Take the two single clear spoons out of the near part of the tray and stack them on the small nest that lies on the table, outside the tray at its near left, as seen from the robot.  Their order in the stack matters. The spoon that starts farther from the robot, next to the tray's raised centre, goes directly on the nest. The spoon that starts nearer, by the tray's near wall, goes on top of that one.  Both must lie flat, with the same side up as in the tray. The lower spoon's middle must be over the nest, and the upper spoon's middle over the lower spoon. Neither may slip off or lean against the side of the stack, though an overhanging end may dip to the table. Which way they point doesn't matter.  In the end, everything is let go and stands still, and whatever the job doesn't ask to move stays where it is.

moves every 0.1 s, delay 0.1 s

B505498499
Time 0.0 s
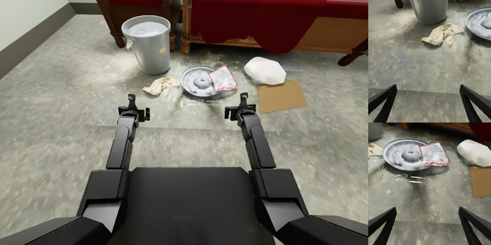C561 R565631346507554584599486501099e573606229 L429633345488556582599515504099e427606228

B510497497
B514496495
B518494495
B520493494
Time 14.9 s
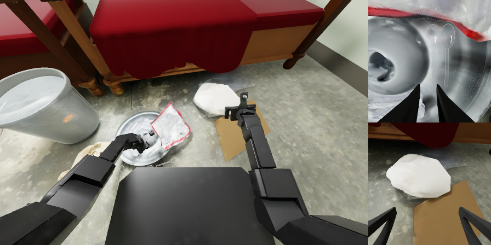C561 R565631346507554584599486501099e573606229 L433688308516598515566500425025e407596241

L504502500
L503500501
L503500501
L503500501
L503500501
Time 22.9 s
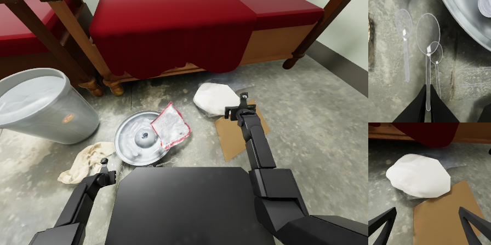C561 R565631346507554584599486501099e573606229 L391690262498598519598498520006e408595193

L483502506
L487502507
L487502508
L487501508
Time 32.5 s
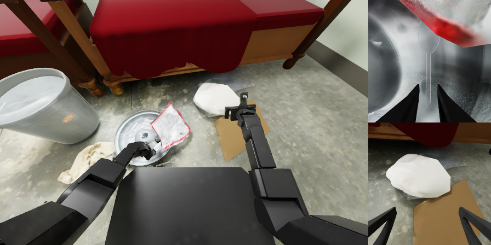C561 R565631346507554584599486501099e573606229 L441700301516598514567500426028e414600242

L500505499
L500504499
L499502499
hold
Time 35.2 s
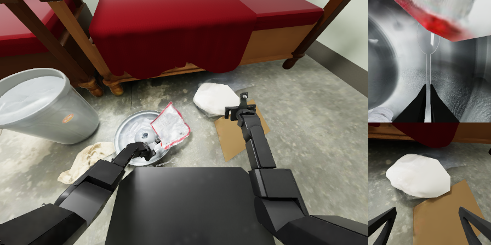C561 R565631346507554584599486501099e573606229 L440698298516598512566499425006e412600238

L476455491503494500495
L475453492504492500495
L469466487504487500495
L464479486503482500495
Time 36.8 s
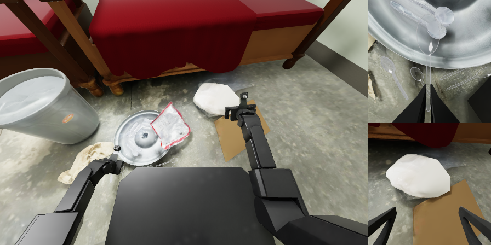C561 R565631346507554584599486501099e573606229 L402681276504598520599500483006e402593199

L481500482500488500495
L481502481500487500495
L476504481501482500495
L473512481500485500495
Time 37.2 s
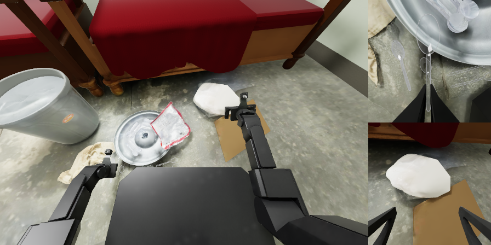C561 R565631346507554584599486501099e573606229 L395681271499598522600500503006e404593195

L477519482499490499495
L480518488499493500495
L481511497500495500495
L486508502
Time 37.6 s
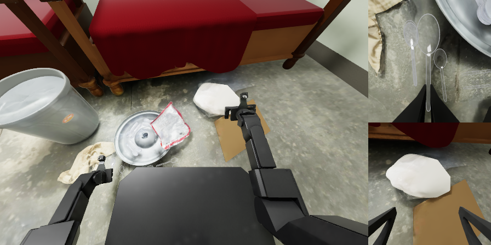C561 R565631346507554584599486501099e573606229 L388688265497598520599499515006e405593195

L486507503
L487506503
L488505503
L491504503
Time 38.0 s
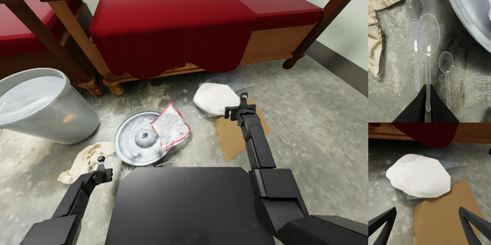C561 R565631346507554584599486501099e573606229 L386691265498598521598498518006e404594198

L491504502
L491504503
L491503503
L492500502
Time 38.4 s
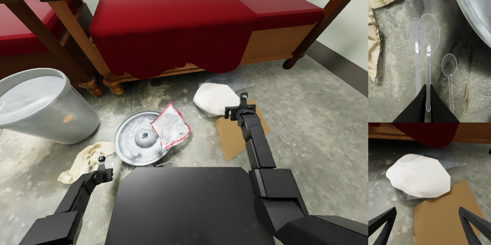C561 R565631346507554584599486501099e573606229 L385694266498598521598498518006e404595201

L493498502
L494497502
L494496502
L494496503
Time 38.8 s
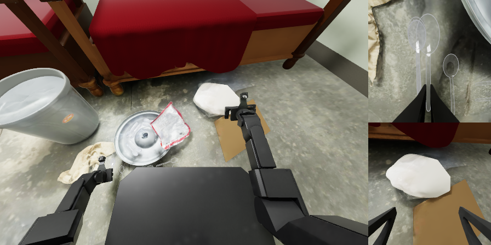C561 R565631346507554584599486501099e573606229 L384695266498598520598498518006e403595202

L494496503
L495497503
L498498502
L499499502
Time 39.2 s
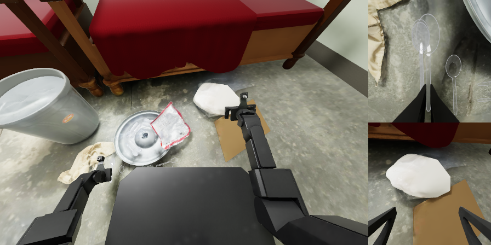C561 R565631346507554584599486501099e573606229 L383694266497598521598499518006e403594202

hold
hold
hold
hold
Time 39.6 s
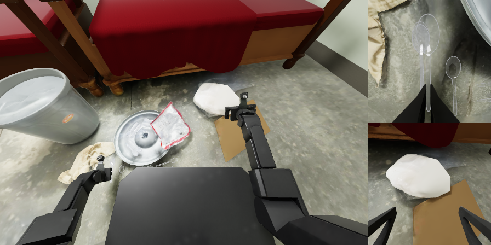C561 R565631346507554584599486501099e573606229 L383694267497598521598499518006e402594202

hold
L498504499
L496508498
L495510496
L495510495
L496509495
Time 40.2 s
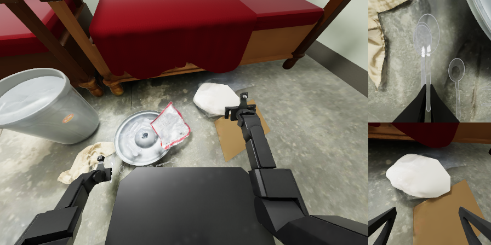C561 R565631346507554584599486501099e573606229 L381696267497598522599499517006e402594205

L496508496
L496508496
L496508496
L498506496
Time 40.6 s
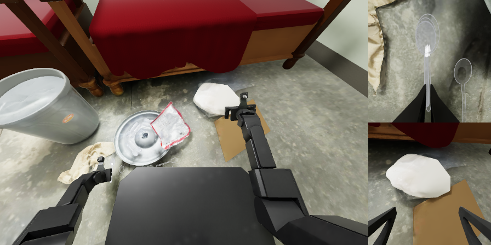C561 R565631346507554584599486501099e573606229 L380699266497598522599499517006e401594207

L499503497
L500501498
hold
hold
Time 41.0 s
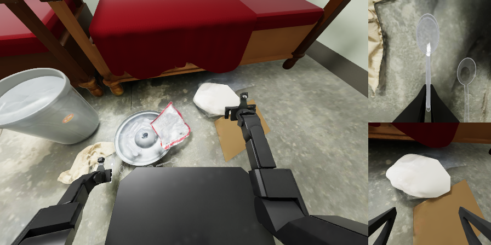C561 R565631346507554584599486501099e573606229 L380700266497598521598499518006e401595209

L500500499499500500527
L500500499500500500527
L500500500500500500521
hold
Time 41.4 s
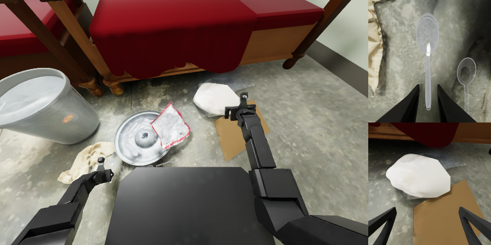C561 R565631346507554584599486501099e573606229 L380700266497598521598499517029e401595209

hold
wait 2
L500488500
L500477500
L499462503503500501519
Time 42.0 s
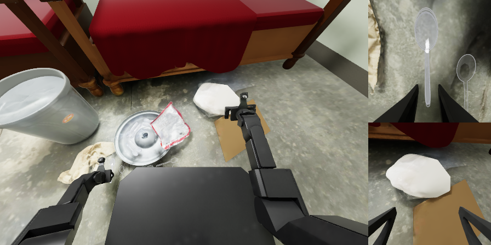C561 R565631346507554584599486501099e573606229 L380699265498598518599499517031e401594207

L497454501502500501519
L498456503503500501522
L497461507504500501513
L499477505503500500507
